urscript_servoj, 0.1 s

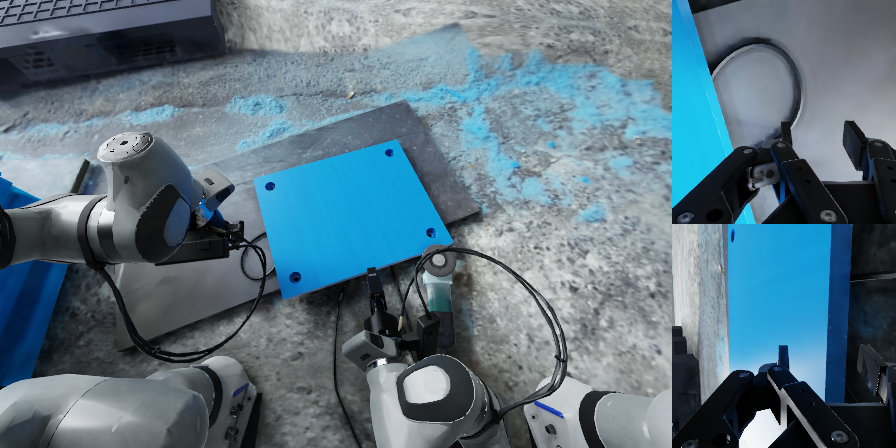R joints -21 -67 111 -150 -26 174 29, 255 37 77, 88 10 -46, -44 -16 -88, 56. L joints -1 -19 3 -169 0 146 -7, 314 391 109, -6 -1 -100, -16 99 0, 44. Camera 104 98 728, 41 5 -91, 5 -100 -3
servoj([-0.3652, -1.1699, 1.9358, -2.6233, -0.4508, 3.0402, 0.5105]) # right
rq_move(92) # right
servoj([-0.0194, -0.3236, 0.0474, -2.9424, 0.0079, 2.5536, -0.1250]) # left
rq_move(128) # left

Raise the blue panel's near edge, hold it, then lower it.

servoj([-0.3706, -1.1882, 1.9508, -2.6159, -0.4507, 3.0503, 0.5172]) # right
rq_move(91) # right
servoj([-0.0240, -0.3106, 0.0511, -2.9401, -0.0024, 2.5603, -0.1152]) # left
